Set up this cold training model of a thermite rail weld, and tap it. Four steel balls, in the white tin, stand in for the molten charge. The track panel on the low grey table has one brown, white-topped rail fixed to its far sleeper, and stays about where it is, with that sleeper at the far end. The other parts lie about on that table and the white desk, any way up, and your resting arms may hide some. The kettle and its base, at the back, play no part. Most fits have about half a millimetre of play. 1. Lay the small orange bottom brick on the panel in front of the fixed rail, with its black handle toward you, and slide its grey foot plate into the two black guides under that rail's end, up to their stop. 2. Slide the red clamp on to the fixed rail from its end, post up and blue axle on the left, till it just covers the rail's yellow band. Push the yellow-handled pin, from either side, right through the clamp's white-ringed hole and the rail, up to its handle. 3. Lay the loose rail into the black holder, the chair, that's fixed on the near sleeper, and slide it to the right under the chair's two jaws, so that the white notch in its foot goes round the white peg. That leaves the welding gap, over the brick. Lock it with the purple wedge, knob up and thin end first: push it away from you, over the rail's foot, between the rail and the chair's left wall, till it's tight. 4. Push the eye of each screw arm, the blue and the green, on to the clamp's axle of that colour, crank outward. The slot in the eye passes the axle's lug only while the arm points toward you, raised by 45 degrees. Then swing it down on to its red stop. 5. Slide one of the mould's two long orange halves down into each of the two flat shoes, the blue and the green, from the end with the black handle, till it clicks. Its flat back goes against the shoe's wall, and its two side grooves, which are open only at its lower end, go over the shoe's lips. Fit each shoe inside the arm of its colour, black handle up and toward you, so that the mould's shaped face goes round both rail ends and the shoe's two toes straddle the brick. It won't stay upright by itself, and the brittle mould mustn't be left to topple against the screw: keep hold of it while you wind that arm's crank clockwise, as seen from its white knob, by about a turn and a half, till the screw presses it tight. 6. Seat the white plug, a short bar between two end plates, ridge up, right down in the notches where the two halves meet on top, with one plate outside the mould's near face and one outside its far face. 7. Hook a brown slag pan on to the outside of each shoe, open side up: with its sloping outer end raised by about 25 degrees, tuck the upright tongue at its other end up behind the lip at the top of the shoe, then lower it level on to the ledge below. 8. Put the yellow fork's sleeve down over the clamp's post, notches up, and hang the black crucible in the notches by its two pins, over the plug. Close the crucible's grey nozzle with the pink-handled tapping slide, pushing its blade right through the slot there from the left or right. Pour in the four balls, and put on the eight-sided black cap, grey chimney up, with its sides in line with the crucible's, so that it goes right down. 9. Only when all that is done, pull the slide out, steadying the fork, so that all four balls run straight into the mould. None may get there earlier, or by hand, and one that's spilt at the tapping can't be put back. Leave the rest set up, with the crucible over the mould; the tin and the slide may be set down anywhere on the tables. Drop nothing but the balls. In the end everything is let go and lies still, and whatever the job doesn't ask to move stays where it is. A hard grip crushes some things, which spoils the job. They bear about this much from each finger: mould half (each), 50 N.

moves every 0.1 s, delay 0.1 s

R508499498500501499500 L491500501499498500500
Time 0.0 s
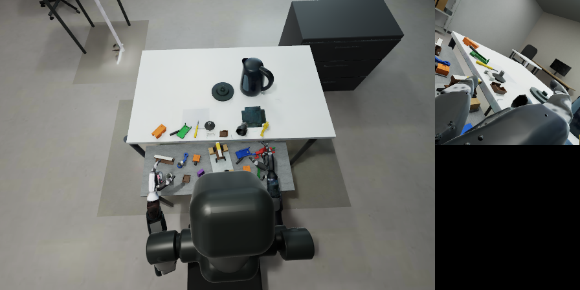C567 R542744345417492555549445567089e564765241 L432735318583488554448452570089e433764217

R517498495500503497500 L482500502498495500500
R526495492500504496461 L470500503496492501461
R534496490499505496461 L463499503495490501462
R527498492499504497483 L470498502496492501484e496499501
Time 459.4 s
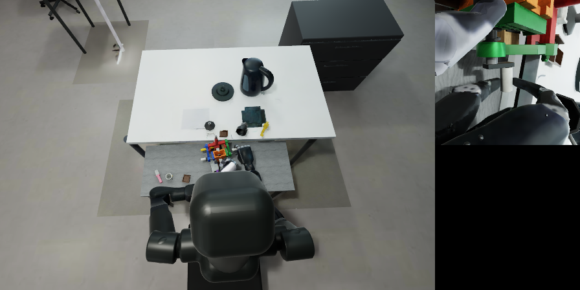C567 R518778362461565565480425563013e564763260 L507766342479529594598505520013e424747286

R501503499
R501503499
R501502499
R501502499 L498500501
R501502499
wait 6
R499500499 L499500502
R498501499 L500500502
R498502499 L501500503
R499503499 L502500503
R500503498 L502499503
R500504498 L502500503
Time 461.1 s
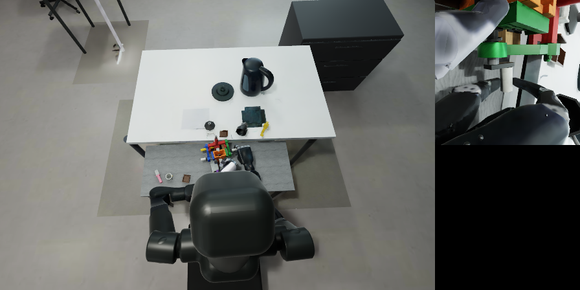C567 R518778362461565565481425564013e563763260 L507766342479529593598505520013e424747286

R500504497 L502500502
R500504497 L501500502
R500503497 L501500502
R500503497 L501500502
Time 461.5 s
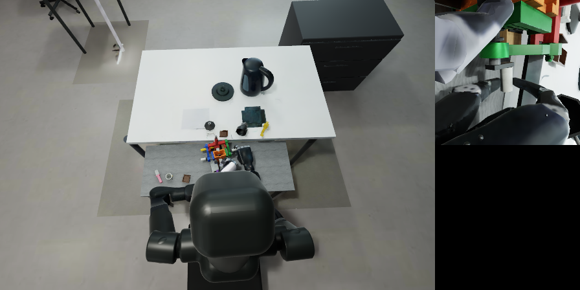C567 R518779362461565565481425564013e563763259 L507766342479529593598505521013e424748286

R500502497
R500501497
R500498498
R500497499
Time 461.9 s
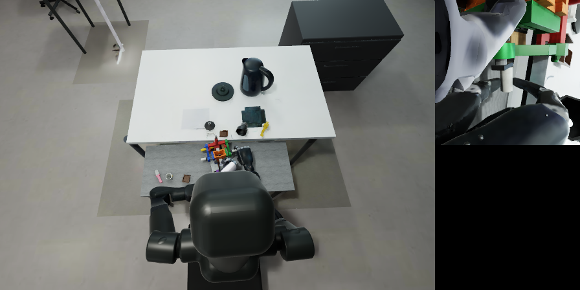C567 R518781361462566564481426565013e563763259 L507766342479529593598505521013e424748286

R499496500
R499496500
R499495500
R499495500
R499495500
R499495500
R499495500
R499495500
R499495501
R500497498
R500499497
R500499497
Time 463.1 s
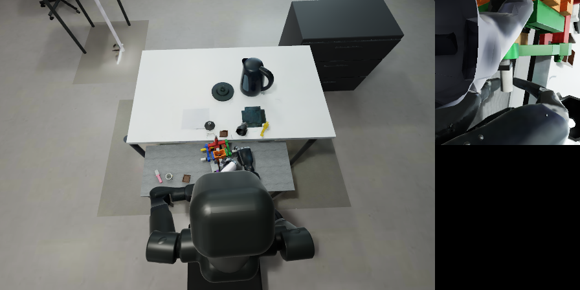C567 R518781361462566564481426565013e563763259 L507766342479529593598505521013e424748286

R500498496
R500498496
R500498496
R500498496
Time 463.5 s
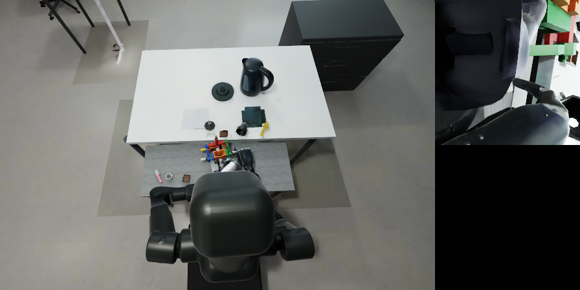C567 R518782360462566564481426565013e563763258 L507766342479529593598505521013e424748286

R500497497
R500496498
R500496498
R500496498
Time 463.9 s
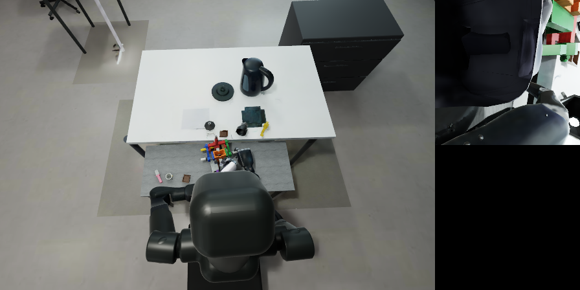C567 R518783359462566564481426565013e563764257 L507766342479529593598505521013e424748286

R500496498
R500496499
R499496499
R499496499
R500496499
R500496499
R500496499
R499496498
R499496499
R500496499
R500496499
R500496497
R500496496
R500495495
R500494495
R500494496
R500493498
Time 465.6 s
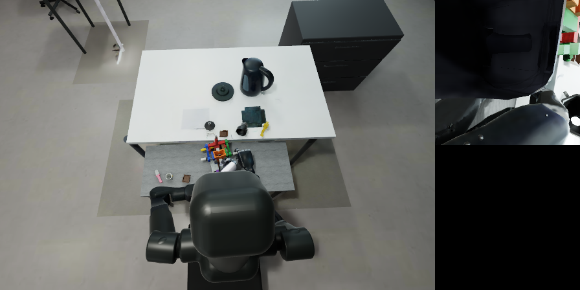C567 R519783358462567564481427565013e564764256 L507766342479529593598505521013e424748286

R499493499
R499493499
R499493500
R499493500
R499493500
R499493500
R499493500
R499493500
R499493500
R499493500
R499493500
R499493500
R499493500
R498492501503500499530 L501500500500500500529
R498490503503500499530 L502500500500500500529
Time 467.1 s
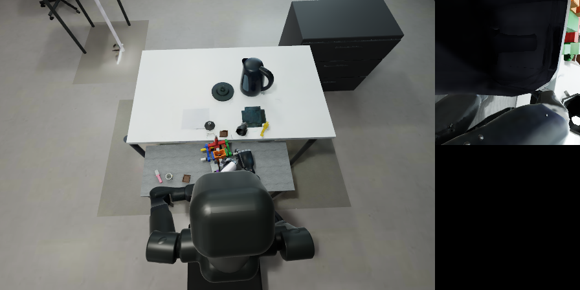C567 R519783357462567564481427566014e564764255 L507766342479529593598505521014e424748286

R498490503502499500518 L502500501500500500517
R495482507504498501505 L508498495
R496479506505498501500 L509497491
R497476503506498501500 L509496489
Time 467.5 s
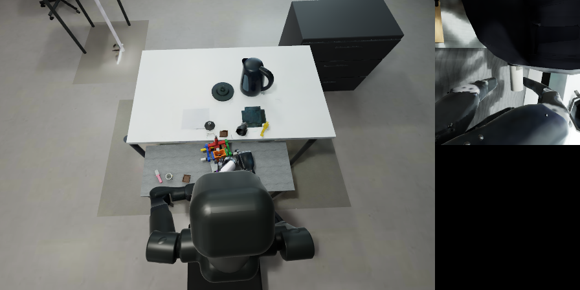C567 R520786356463570562481430568031e564764254 L505766344476528593597506524030e424748286

R498474501506499501500 L509496485
R499474499506499500500 L509495482
R498477500506499500500 L510495484500503499500
R499477501506498500500 L511497483499504499500
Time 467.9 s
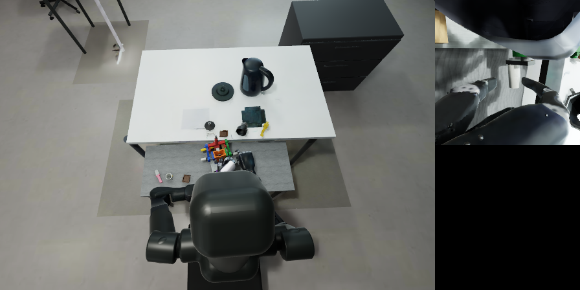C567 R520783354463569562481429568031e565764252 L505765343474528592596506526030e424748286

R499478501505498500500 L511497483499504499500
R499476501506498501500 L511496482499504498500
R499476501506499501500 L511496482500504498500
R499477500505499500500 L511496482500504499500
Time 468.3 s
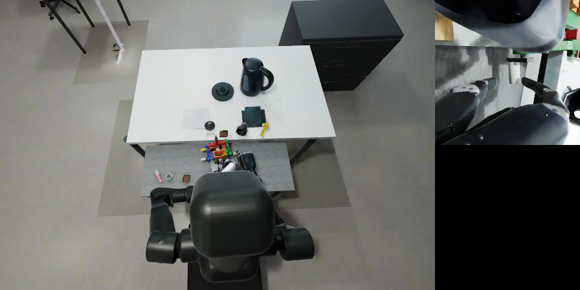C567 R521782352463569562481429568031e566764250 L505764340474528593597506525030e425749285

R498478502505499500500 L510498485499504499500
R497479504506499501500 L510498488499503499500
R497481505506499501500 L509498490499503499500
R496481506506499500500 L509497490499504498500
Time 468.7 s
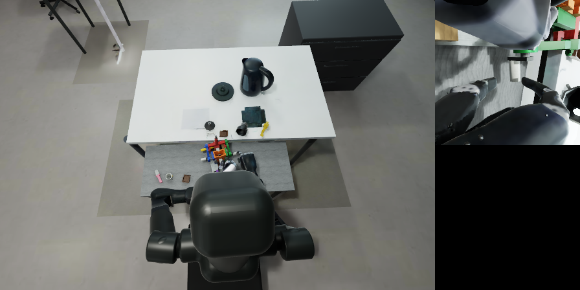C567 R522781351463570561481430568031e567764249 L506764338474528592597507525030e425749285

R496481506506498500500 L509497490500504498500
R496481506506498501500 L508498491500503499500
R497486504504499500500 L506500493
R497491503 L505499495
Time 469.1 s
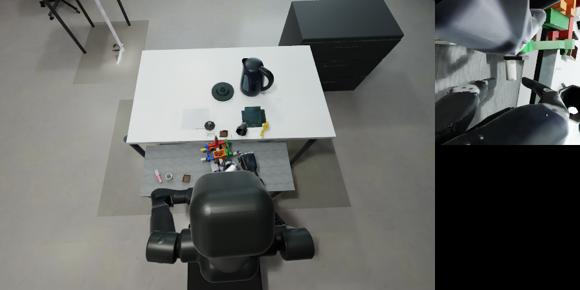C567 R522778352463568563481428567031e567764249 L507764337475528593597506524030e425749285

R498495502 L503499497
R499498501 L501500498
hold
hold
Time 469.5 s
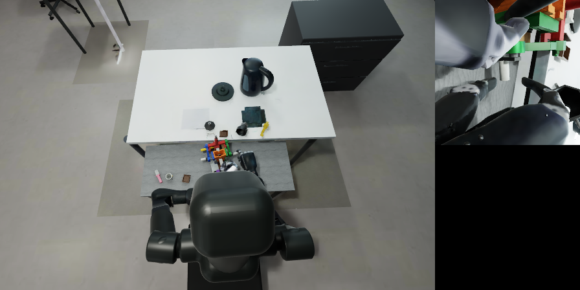C567 R522777352462567564481427565032e568764250 L508763336476528593597505523030e426749285

hold
R507496496500500504500 L497494508499498499500
R514492492500500507500 L494489516499495498500
R524488488500501510500 L491480525499491497500
R531488484500502511500 L490474531498489496500
R526491486500501508500 L494476525499492496500
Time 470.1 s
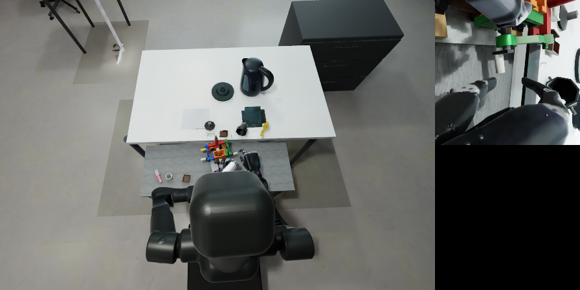C567 R526772350455562564489425565032e570764247 L505761341470532590595505530030e427748287

R526491486500501508515 L493474525500491496500
R528488487500501511515 L490474526498489496500
R530488487500502510509 L491472527498489495500
R533488488500503510500 L491471528498489494500
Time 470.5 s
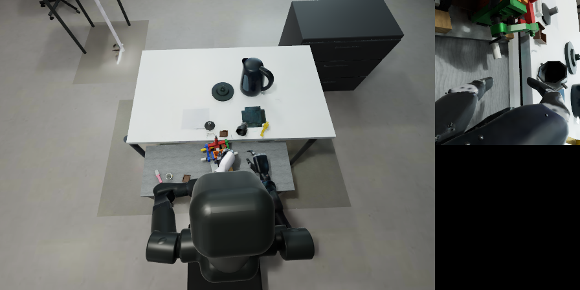C567 R536766346447555565501424565043e576763241 L502753350460537584591501542030e429746291

R533486487500502512500 L490473528498489493500
R529489488501502510500 L491477524499490494500
R530489488501502509500 L490480522498490493500
R531487487501502512500e521492485 L490482522496489492500
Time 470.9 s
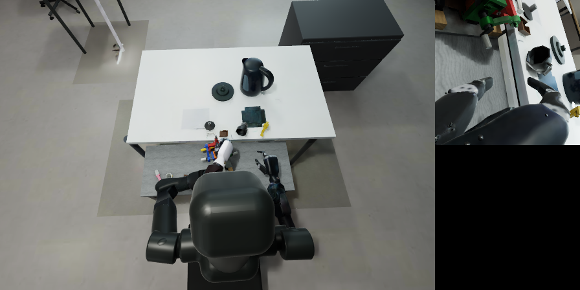C567 R547761344441546567514425564043e581762237 L498745358453542578585496553030e433743295

R528489488501502510500e521491486 L490483520497489493500
R530489487501502509500 L491485519497490493500
R531486485501502511500 L491488518496490492500
R529487487501503509500 L490489517497490492500
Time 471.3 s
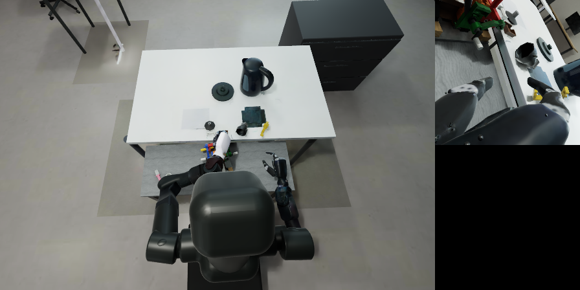C567 R558754339435533568530428563043e587759232 L494740365447552568576492565030e437741299

R529487487501503509500 L490491515497490492500e514502501
R531485487501502512500e520488486 L490494514496489491500e516503499
R529487488500502510500e520487487 L491496512496490492500
R529487489499502508500 L491500510495491492500
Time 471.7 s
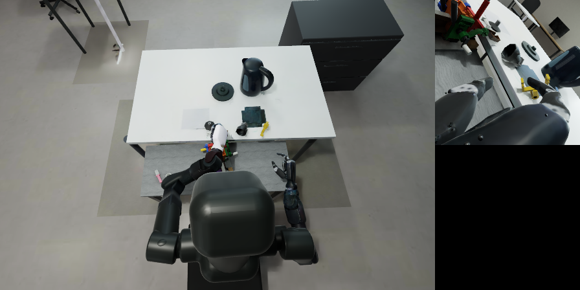C567 R569748336433521571543434561043e592756227 L490737371445560558566488574030e441741300

R531484489500502511500 L490499511495490491500
R529486490500503510500 L490498510496491492500e516503498
R528486490500502509500 L491499510495490491500e519504497
R528483490501501511500 L490503509493488489500
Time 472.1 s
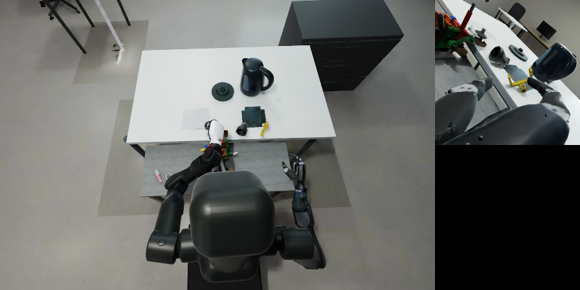C567 R581742333433511574555441559043e598752224 L486736374446569548555486582030e445741300

R520489493500501506500 L493504506494491492500
R514491494500500504500 L493503506495492491500
R513489493501499506500 L493502507494490489500e519501498
R510493495501500503500 L491504507492488487500e523501497
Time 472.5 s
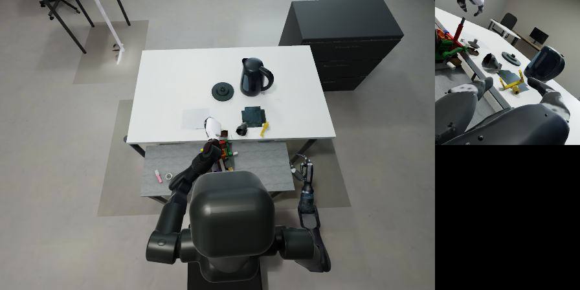C567 R589737331433503574562448558043e601750221 L483738377449578536542486589031e450741300

R505498497e494503497 L494506505491489486500
Re491505499 L495507504492490486500
L496506504492490485500
L498506504492490484500
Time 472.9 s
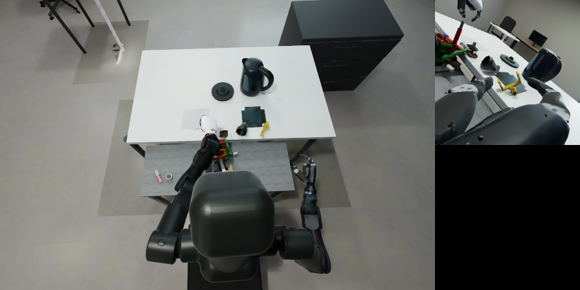C567 R591735330433501574562448558043e600750221 L480740378460589521527490596031e457741300

L499505504492491484500e518496500
L501505504493492484500e518497499
Re491505500 L504507504493492483500
Re490506501 L504509505494493483500
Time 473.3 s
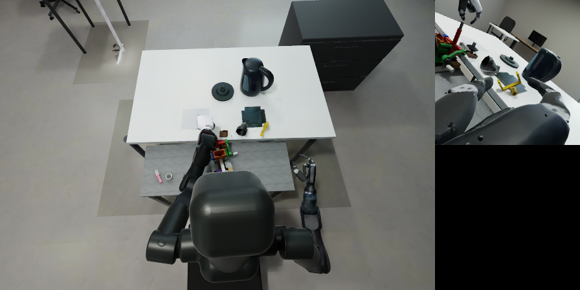C567 R590735330432502574562448558043e600750220 L479743380478597509514494599031e462740300

L504510506495493483500
L503513508496493483500
L504517509496493482500
L503521508497492484500e513503493
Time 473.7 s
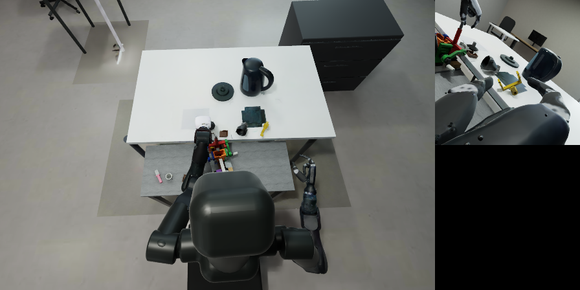C567 R591735330433501574563448558043e598752220 L481747382501600502505498600031e465740300

Re491505501 L501522506498493487500e514504492
Re491506501 L503522503497494489500
L501516501498496493500
L500512501499497495500
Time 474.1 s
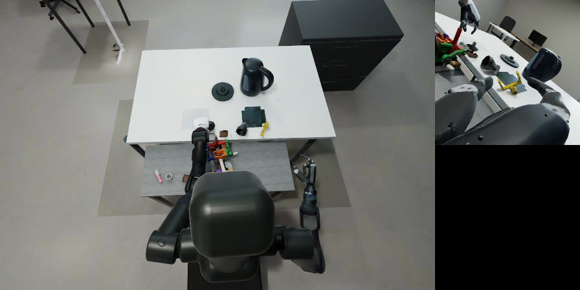C567 R591735330433502574563448558044e596753221 L481754385516599502497498600031e468741298

L501511501499497495500
L500512500498497496500
L500511500499497496500
Re491505501 L500510500499497496500e508501495
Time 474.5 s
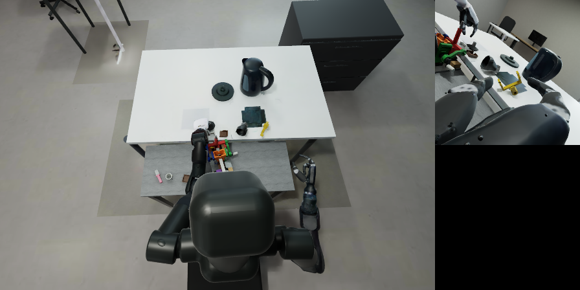C567 R591735330433501574563448558044e595753221 L481758385521598502494499600031e469742296

Re491505502 L500510500499497496500e509501495
L502510500499498496500
L501506500
L500504499
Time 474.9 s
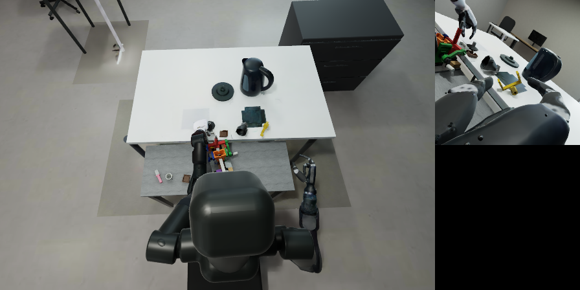C567 R591735330433501574563448558044e594754221 L481760386526597503491499600031e471742295

hold
hold
hold
hold
